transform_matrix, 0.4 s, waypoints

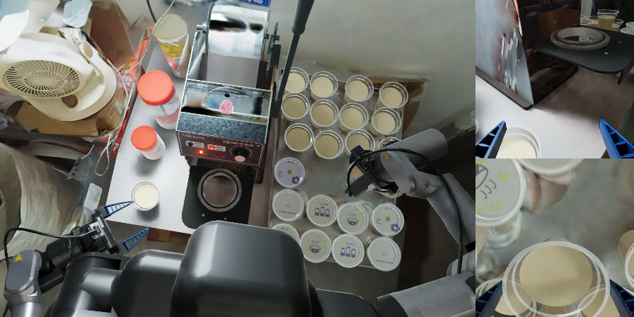R 366 -359 150, -1 0 -100, 67 74 0, 97. L 145 269 171, 63 -74 -22, -76 -65 0, 84. Camera 132 -17 1128, 23 3 -97, 15 -99 0
right matrix: -0.743 0.669 -0.010 0.366 0.669 0.743 0.005 -0.359 0.011 -0.003 -1.000 0.150; gripper: 0.097
left matrix: 0.141 -0.762 0.633 0.145 -0.166 -0.648 -0.743 0.269 0.976 -0.001 -0.218 0.171; gripper: 0.084

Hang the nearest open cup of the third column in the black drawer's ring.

right matrix: -0.797 0.603 -0.005 0.340 0.603 0.797 -0.003 -0.312 0.002 -0.005 -1.000 0.244; gripper: 0.086
left matrix: 0.073 -0.879 0.471 0.102 -0.137 -0.477 -0.868 0.173 0.988 -0.001 -0.155 0.165; gripper: 0.059
